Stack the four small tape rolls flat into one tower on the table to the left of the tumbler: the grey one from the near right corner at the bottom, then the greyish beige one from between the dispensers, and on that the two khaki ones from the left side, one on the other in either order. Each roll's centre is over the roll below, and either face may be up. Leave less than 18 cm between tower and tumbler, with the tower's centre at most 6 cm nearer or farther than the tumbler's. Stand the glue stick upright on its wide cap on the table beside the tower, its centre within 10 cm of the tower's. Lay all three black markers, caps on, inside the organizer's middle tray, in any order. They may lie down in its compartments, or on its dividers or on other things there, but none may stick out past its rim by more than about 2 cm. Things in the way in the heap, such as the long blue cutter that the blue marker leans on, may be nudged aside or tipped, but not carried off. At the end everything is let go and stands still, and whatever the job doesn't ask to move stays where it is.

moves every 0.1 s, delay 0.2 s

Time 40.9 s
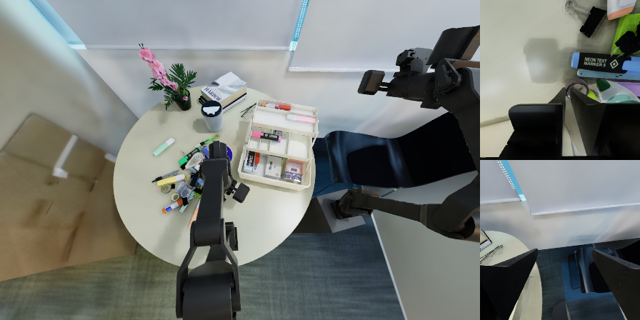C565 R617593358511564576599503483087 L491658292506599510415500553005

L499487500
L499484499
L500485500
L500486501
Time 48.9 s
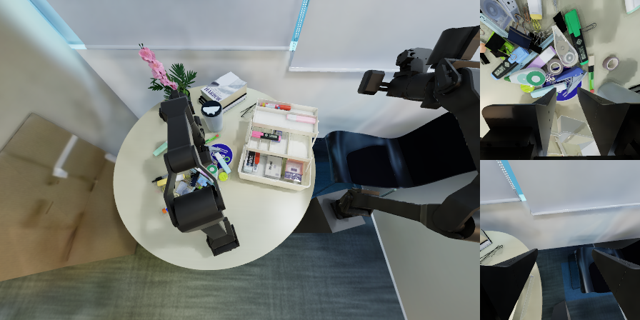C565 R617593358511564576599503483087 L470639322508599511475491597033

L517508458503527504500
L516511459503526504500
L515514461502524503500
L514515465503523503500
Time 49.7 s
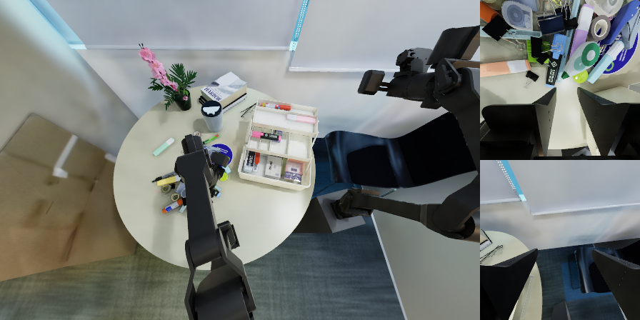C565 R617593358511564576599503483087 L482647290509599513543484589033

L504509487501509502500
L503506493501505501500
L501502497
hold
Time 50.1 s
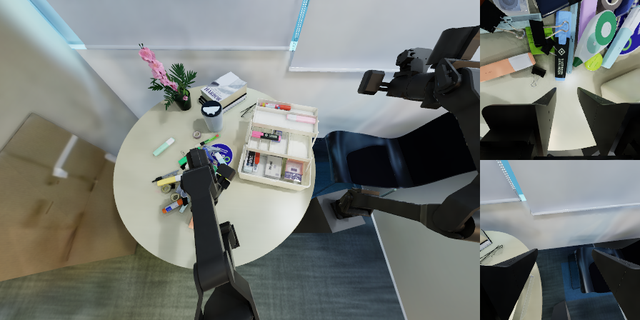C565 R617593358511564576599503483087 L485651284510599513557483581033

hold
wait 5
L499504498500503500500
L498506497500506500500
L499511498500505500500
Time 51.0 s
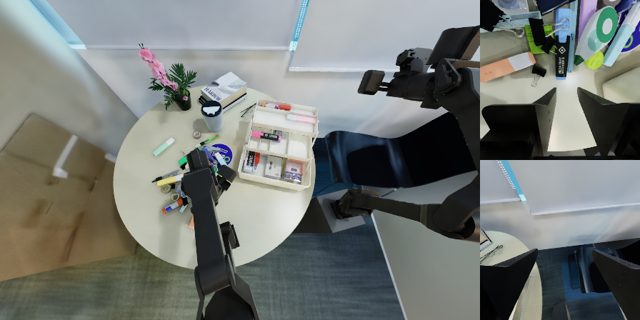C565 R617593358511564576599503483087 L485651283510599514558483580033

L500514499
L500515500
L500515501
L500510501
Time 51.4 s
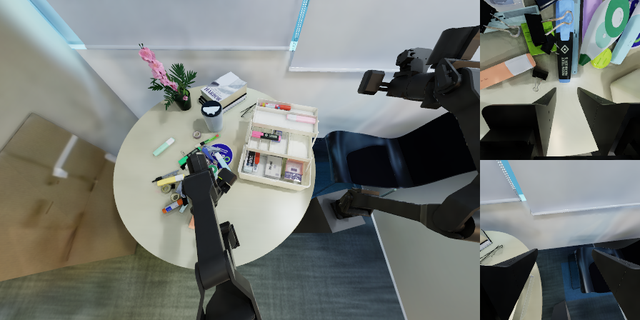C565 R617593358511564576599503483087 L484656282510599513562483576033

L499506501
L498505501
L495504504
L493502506
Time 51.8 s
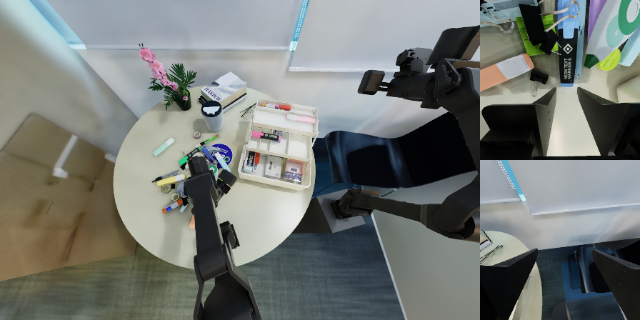C565 R617593358511564576599503483087 L484659282510599513562483577033

L492501506
L493501506
L497502504500500500494
L499503502500500500494
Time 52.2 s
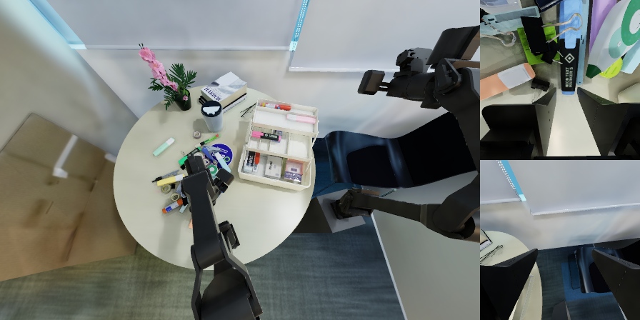C565 R617593358511564576599503483087 L481661284510599513562484577033

L500502500500500500481
L500501499500500500485
L500500500500500500489
L500500500500500500491
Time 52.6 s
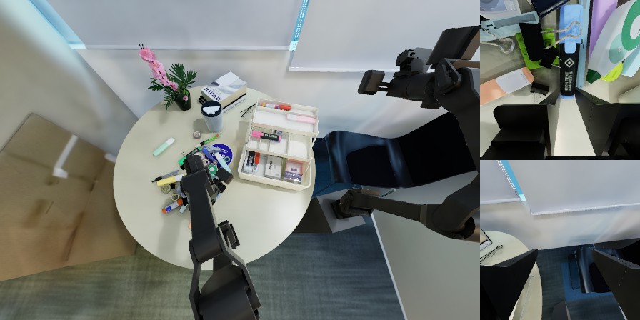C565 R617593358511564576599503483087 L481661285510599513562484577020

L500500501500500500492
L500500500500500500492
L504498496
L509496494
L510495492
L509495492
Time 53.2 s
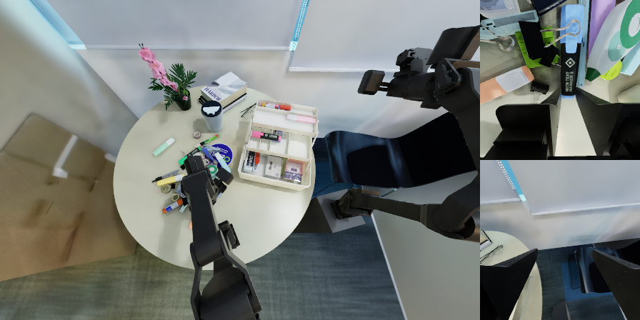C565 R617593358511564576599503483087 L482661284510599513562483576019

L506497495
L506497495
L506496495
L507497494
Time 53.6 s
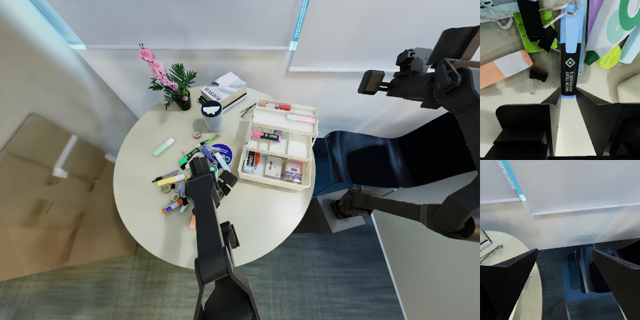C565 R617593358511564576599503483087 L485659282510599513562483576019

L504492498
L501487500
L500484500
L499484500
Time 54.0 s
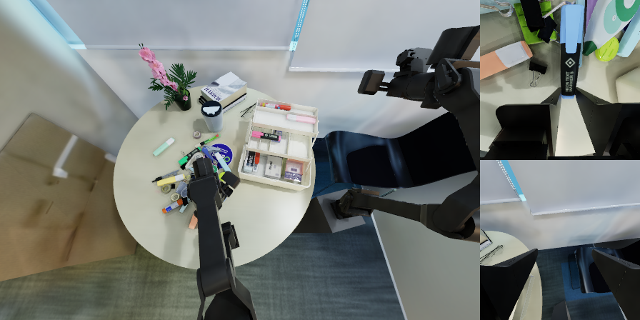C565 R617593358511564576599503483087 L487657280510599513562483576019

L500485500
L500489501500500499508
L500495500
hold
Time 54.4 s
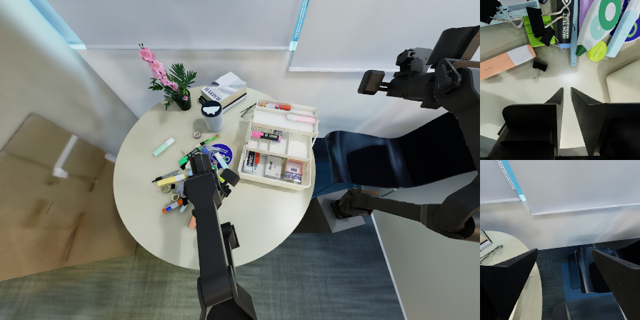C565 R617593358511564576599503483087 L487651280510599513562483577011

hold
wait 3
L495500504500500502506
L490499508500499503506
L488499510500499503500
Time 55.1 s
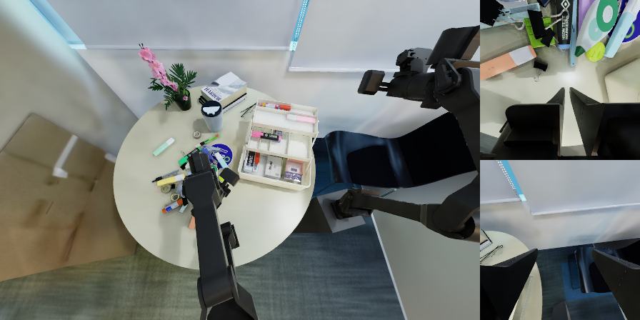C565 R617593358511564576599503483087 L486650280511599513562483577009

L488500510500499503500
L488500509500500503500
L488500509500500503500
L488500509499499503500
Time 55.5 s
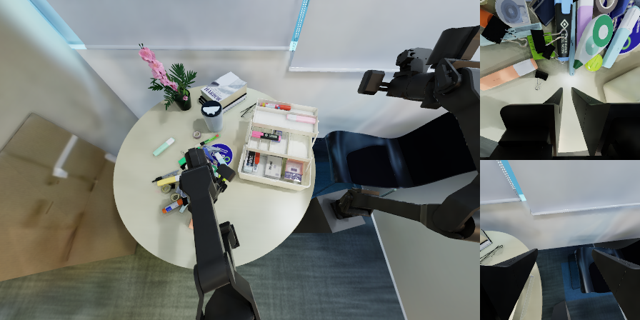C565 R617593358511564576599503483087 L482650284507599513562486577014

L489499510500499503500
L489498510500499503509
L488500509500499503509
L488500510500499504505
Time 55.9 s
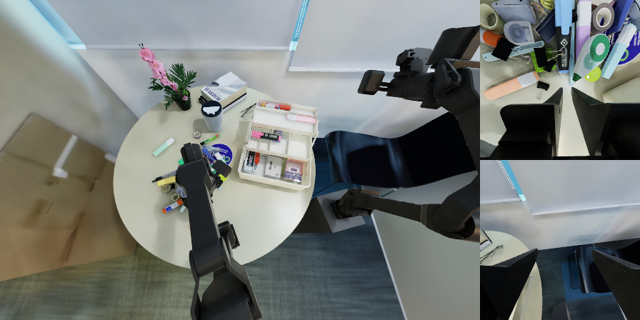C565 R617593358511564576599503483087 L478650288502599513562488578016

L488500510500500504500
L489499509499500503500
L488499509499499503500
L488499510500499503500
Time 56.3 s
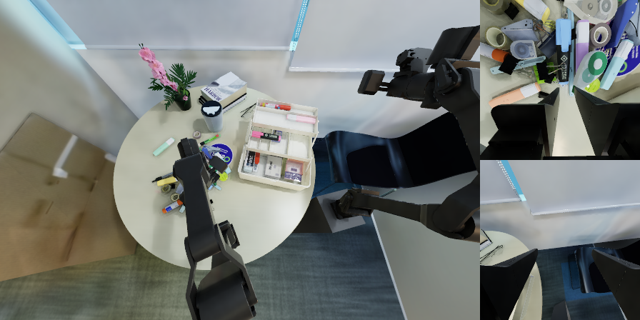C565 R617593358511564576599503483087 L473650292497599513562492578023

L489500509500499503500
L493500506
L494500505500500502508
L493500505500500502508
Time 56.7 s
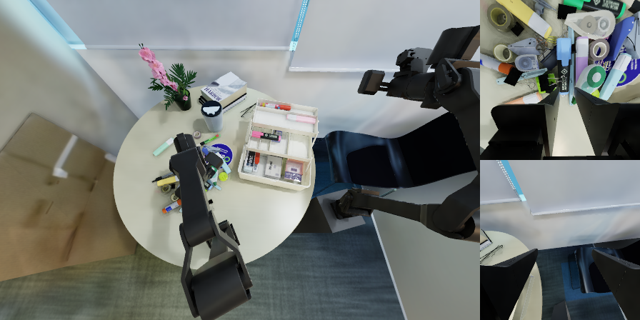C565 R617593358511564576599503483087 L469650295494599512561494579023

L492500506500499502505
L492500505
L493499505500499502500
L494499505
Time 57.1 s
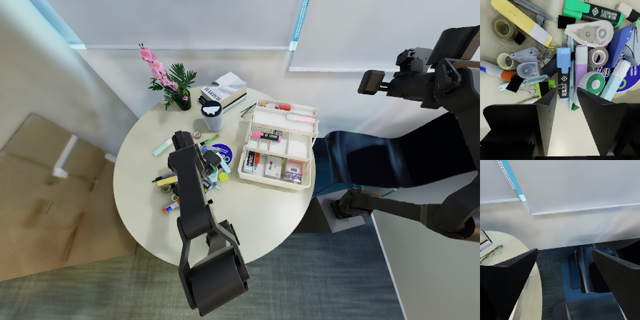C565 R617593358511564576599503483087 L466650298491599512561496579032

L495500504
L495500504500500501504
L496500504
L496500503499500502500
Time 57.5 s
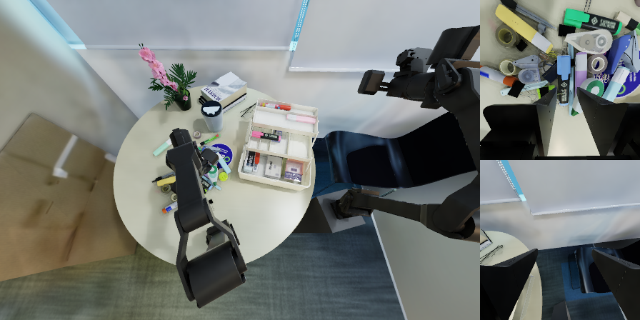C565 R617593358511564576599503483087 L464649299489599512561497579032

L497500503
L496499503
L496499503
L496500503500499501500
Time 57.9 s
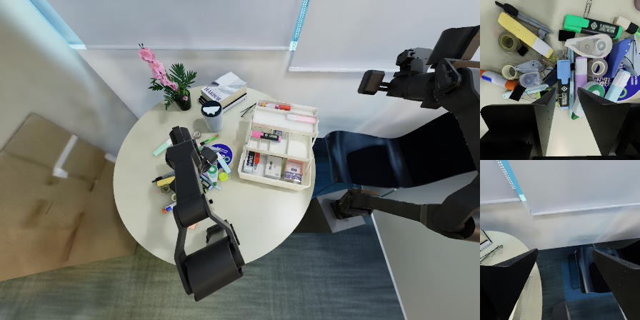C565 R617593358511564576599503483087 L462649301487599511561499579034

L496501503
L496500503
L497500502500500501500
L497500503
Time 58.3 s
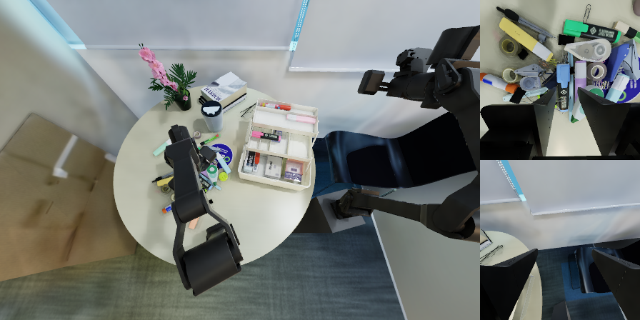C565 R617593358511564576599503483087 L461649302486598511561499579034

L496500503
L497500503500499501500
L498499502
hold
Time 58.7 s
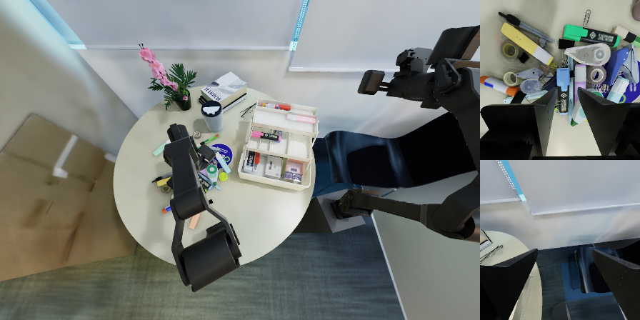C565 R617593358511564576599503483087 L460649303485598512561500579034

hold
hold
L503504496
L506508493501500501500
L506507494
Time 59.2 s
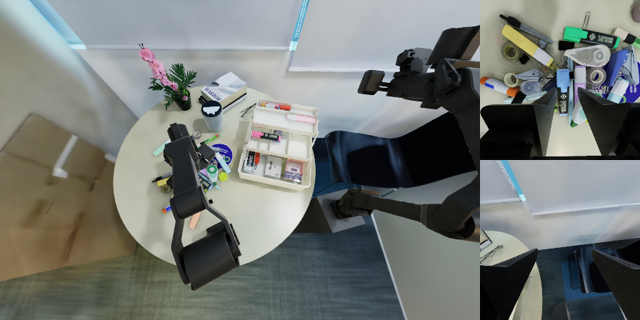C565 R617593358511565576599503483087 L460650303484598511561500580034

L506506494
L507507493501499501500
L505506494
L502507498
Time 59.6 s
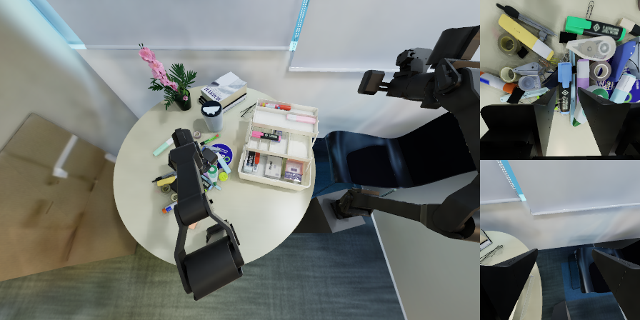C565 R617593358511565576599503483087 L462652301483598512560500580034

L500511500
L500512501
L500510500
L500507500
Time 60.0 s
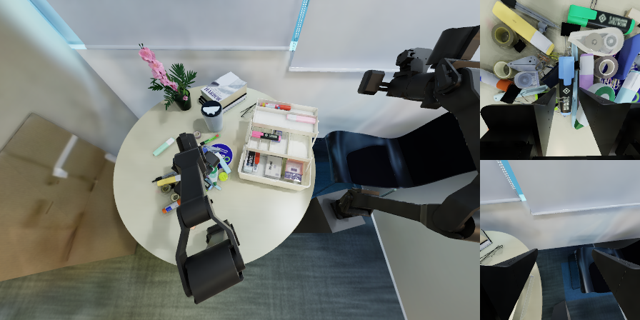C565 R617593358511564576599503483087 L463656300483598513560500580034

L500506500
L500503500
hold
L500501499500500500476
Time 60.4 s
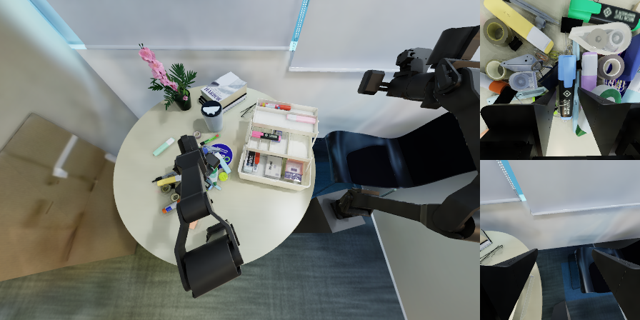C565 R617593358511564576599503483087 L463658300483598513560500580034

L499500500500500500476
L500500500500500500487
L500499501500500500491
L500499500500500500491
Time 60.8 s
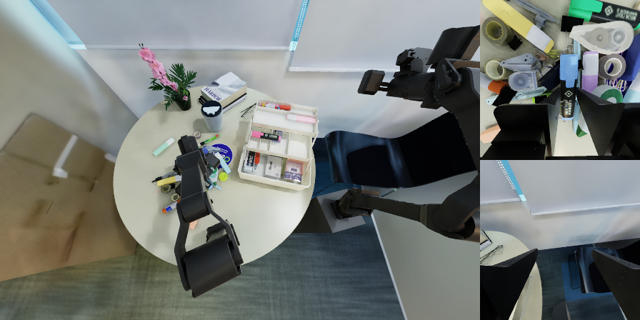C565 R617593358511564576599503483087 L463659300483598513560500580021

L500500500500500500491
L496498504
L493495507
L494495507
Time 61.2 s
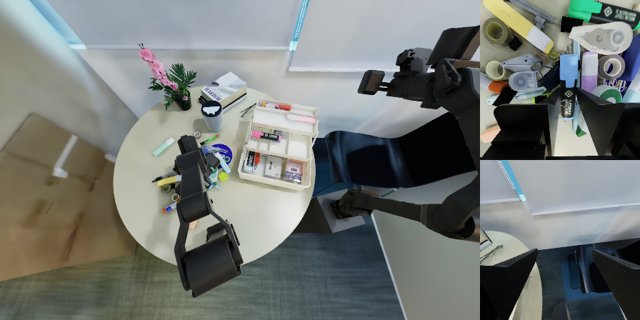C565 R617593358511564576599503483087 L463658300483598513560500580021

L494496506
L493494508
L493494507
L493493508
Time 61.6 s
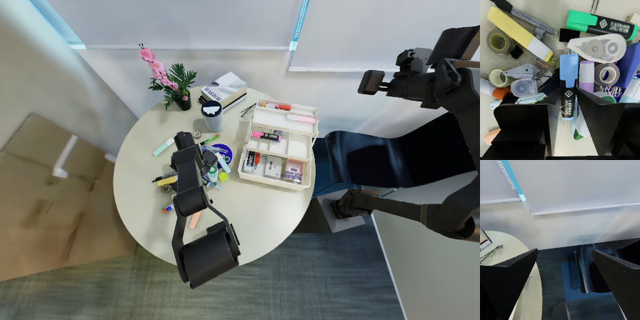C565 R617593358511564576599503483087 L460657303483598513560500580021

L492493508
L492493508
L496491503
L499487501
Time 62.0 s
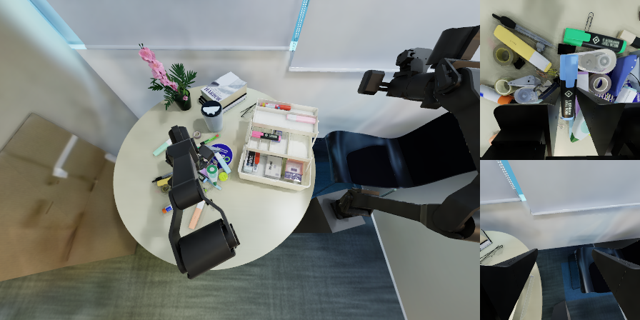C565 R617593358511564576599503483087 L457654306483598513560500580021

L501485500
L500485500
L500485500
L500487500
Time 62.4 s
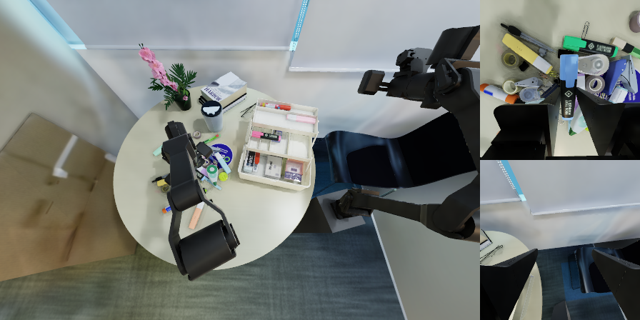C565 R617593358511564576599503483087 L457649306483598512560500580021

L500487500
L500486500
L500484500
L501484500
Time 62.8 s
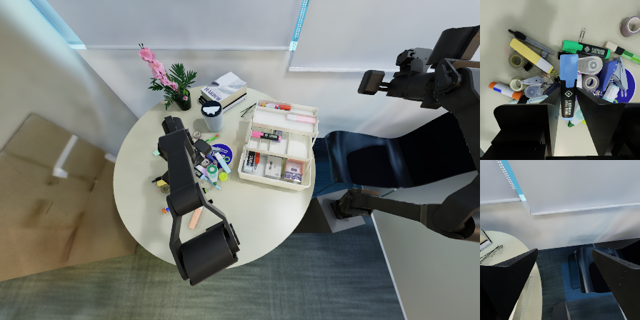C565 R617593358511564576599503483087 L457644306483598512560500580021

L500484501
L500487501
L500492500
L500498500
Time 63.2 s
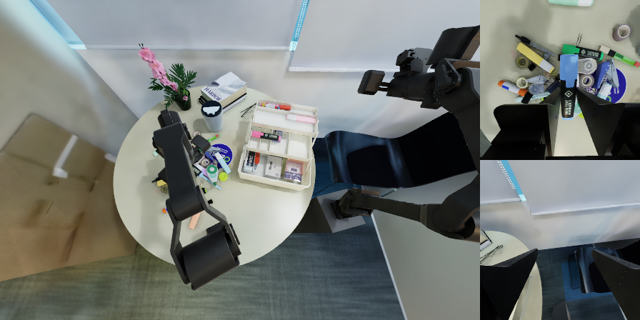C565 R617593358511564576599503483087 L457638306483598513560500580021

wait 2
L501499502
L506498506500499499490
L512496512501498498490
L518494518502497498490
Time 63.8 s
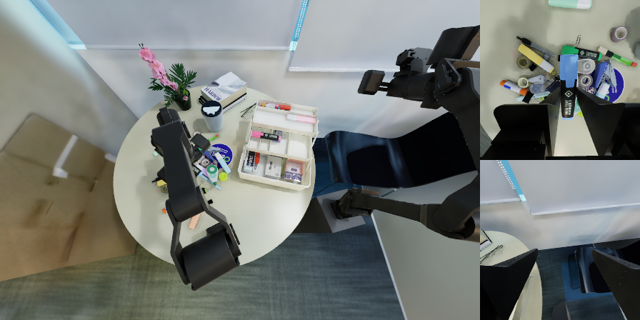C565 R617593358511564576599503483087 L457637307483598513560500580021

L525492523503496497490
L531491526502495496490
L537490527502494495490
L543490527502494494490
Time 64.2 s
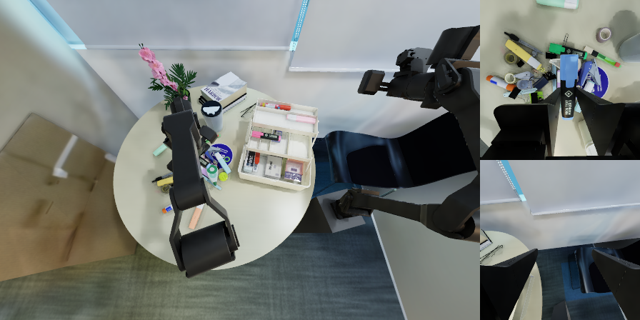C565 R617593358511564576599503483087 L465634314485598514556497583021

L550490526502493494490
L555490524501493494490
L560490520500493494490
L563489516500492494490
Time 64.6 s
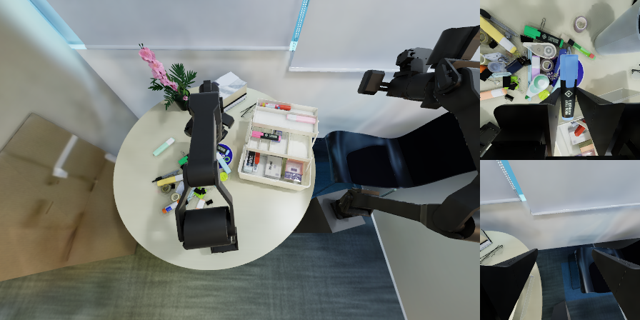C565 R617593358511564576599503483087 L483630325491598515548491587021

L564491510499492494490
L564492505499492494490
L563493500499493495490
L560494496499493496490
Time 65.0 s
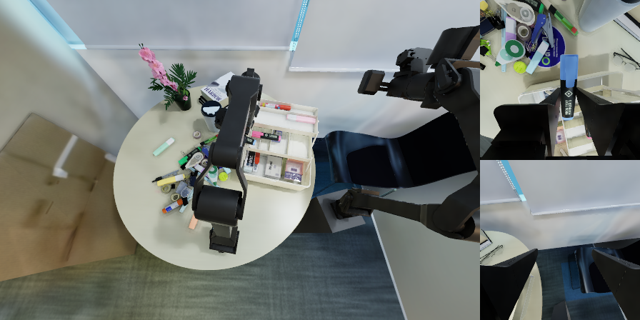C565 R617593358511564576599503483087 L508627330496599514538489592021

L555495493499494496490
L549496491498494497490
L542497489498495497490
L535497490499496498490
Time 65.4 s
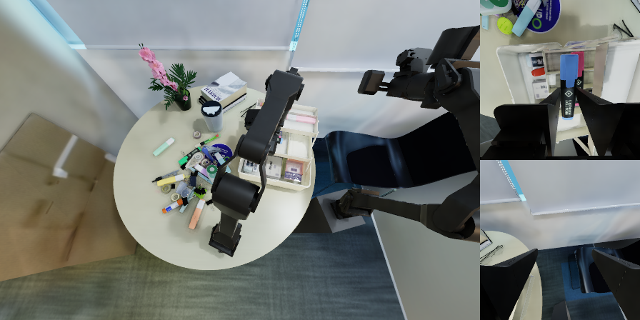C565 R617593358511564576599503483087 L532625328500599512529488595021

L525498492499497498490
L515499495
L505499498
hold
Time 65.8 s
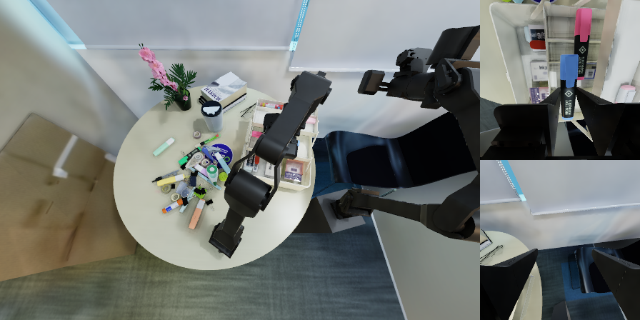C565 R617593358511564576599503483087 L544624324502599510523490597021

hold
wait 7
L501506501
L501512500500501500490
L500511500
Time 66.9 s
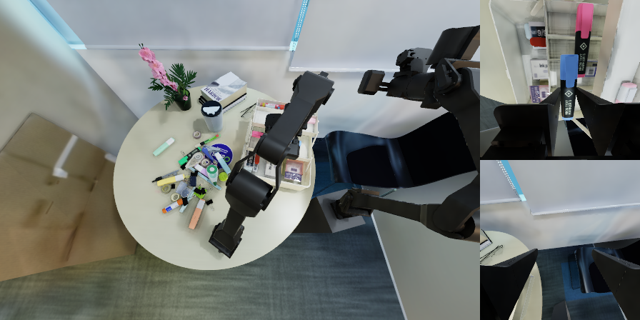C565 R617593358511564576599503483087 L545624323502599510523490597021

L499510501
L500512502
L500513501
L500510501
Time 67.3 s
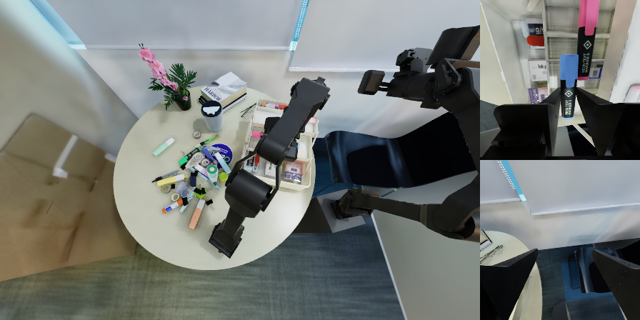C565 R617593358511565576599503483087 L545629324502599510524490597021

L500506501
L500503500
hold
L501500499500501500514
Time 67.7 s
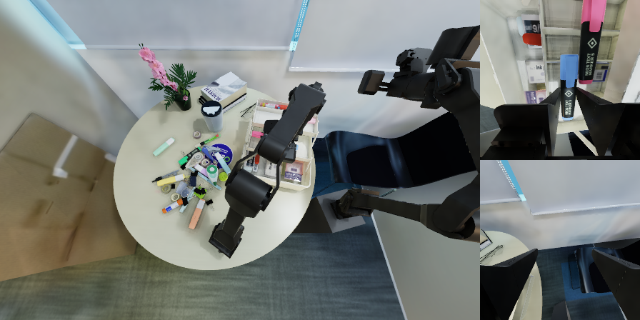C565 R617593358511565576599503483087 L545632324502599510524489597021

L500500499500500500509
L500501500499500500505
L500500500500500500495
hold
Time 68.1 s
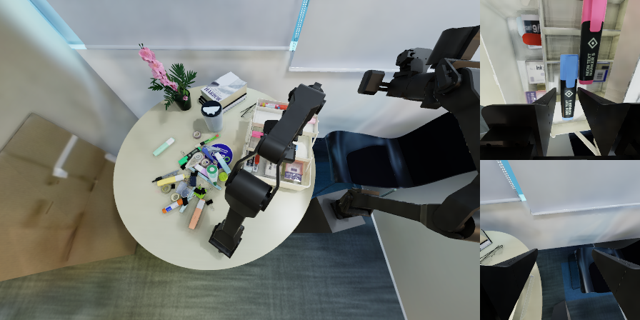C565 R617593358511565576599503483087 L545632324502599510524490596030

hold
hold
L500495499
L499490499
